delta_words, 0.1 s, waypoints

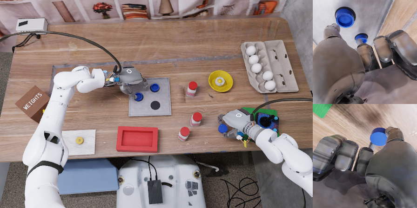R 288 983 282, -2 100 -1, 18 -1 -98, 34, tips -51 -142 232, -49 -186 232, -19 -137 131, 1 -142 128, 18 -151 119. L -79 985 459, 6 100 -1, 64 -3 77, 49, tips -83 135 223, -83 195 223, -42 139 132, -21 145 131, -2 149 119. Camera 1036, 0 93 37, 100 0 0

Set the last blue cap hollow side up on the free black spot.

R left 5 up 72 away 13 tipaway 1 ccw 1 tipright 1 close 13i500499500m500500500 L right 1 up 12 near 6 tipnear 3 ccw 11 tipright 9 open 2t500501500i500499500
